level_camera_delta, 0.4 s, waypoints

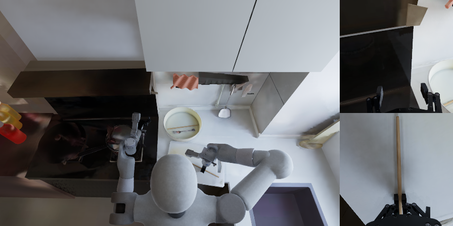R 200 1282 414, 0 100 1, 48 0 88, 5. L -201 1061 691, 16 28 95, 99 1 -17, 71. Camera 1307, -2 82 56, 100 2 0

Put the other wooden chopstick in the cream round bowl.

R478401565503494499495
